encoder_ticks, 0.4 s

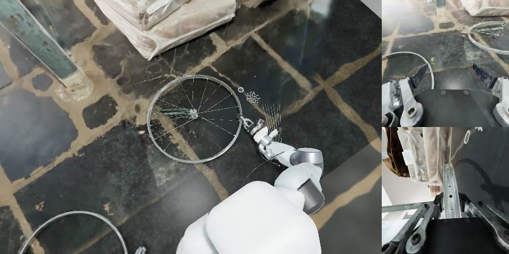R joints -61 51 -24 36 144 -6 -62, 425 -457 92, 98 11 -15, -14 -12 -98, 33. L joints 145 -69 -64 -121 -33 -6 23, 171 389 295, 80 -14 -58, -16 -99 2, 101. Camera 133 76 1453, 27 -17 -95, -54 -84 0
1358,2630,1777,2453,3685,1979,1346,33,3698,1258,1317,677,1669,1975,2314,101

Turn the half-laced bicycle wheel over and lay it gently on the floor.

1360,2632,1777,2448,3684,1976,1342,60,3698,1258,1317,677,1669,1975,2314,101
